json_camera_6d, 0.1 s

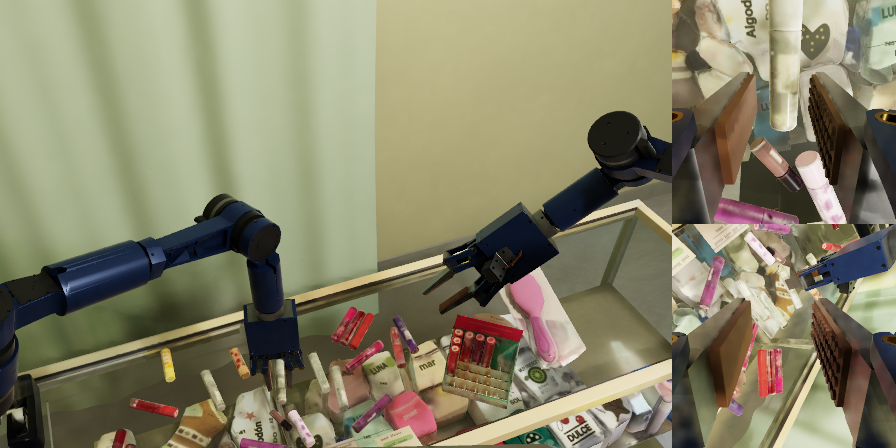R 157 109 935, -73 58 36, -66 -73 -15, 31. L -99 272 1072, 2 76 65, 99 -11 10, 26. Camera 936, -2 -76 -65
{"right": {"position": [0.157, 0.109, 0.935], "rotation": [-0.182, 0.348, -0.920, -0.662, -0.735, -0.147], "gripper": 0.031}, "left": {"position": [-0.099, 0.272, 1.072], "rotation": [-0.142, -0.641, 0.754, 0.990, -0.106, 0.096], "gripper": 0.026}}

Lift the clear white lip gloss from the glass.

{"right": {"position": [0.157, 0.109, 0.935], "rotation": [-0.181, 0.349, -0.919, -0.663, -0.734, -0.148], "gripper": 0.032}, "left": {"position": [-0.099, 0.274, 1.073], "rotation": [-0.133, -0.642, 0.755, 0.991, -0.101, 0.089], "gripper": 0.027}}
